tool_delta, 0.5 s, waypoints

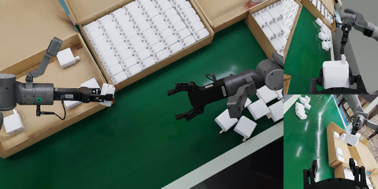R 95 915 257, -94 20 -27, -33 -64 70, 70. L -98 904 280, 97 24 6, 23 -84 -50, 50. Camera 1097, 0 96 30, 100 0 0

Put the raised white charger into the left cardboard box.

R490475447548481455501 L524459438532471522459
